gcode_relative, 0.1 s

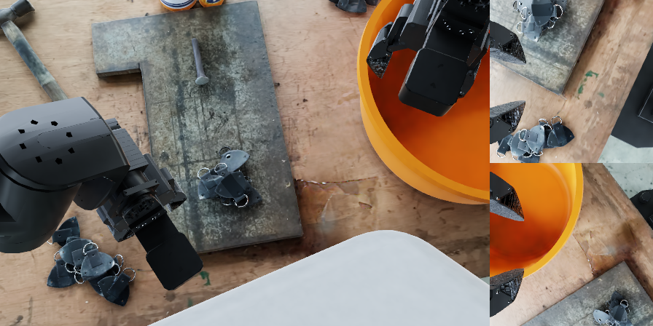R 414 -250 213, 0 0 -100, 56 83 0, 67. L 321 116 93, 0 1 -100, -41 91 1, 50. Camera 144 12 839, 30 -5 -95, -17 -99 0

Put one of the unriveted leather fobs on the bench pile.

T1 G91 G1 X0.3 Y-4.8 Z-0.3 A0.0 B0.0 C0.3 S65.8
T2 G91 G1 X7.5 Y-25.6 Z-3.4 A-0.2 B-0.3 C-1.1 S42.0
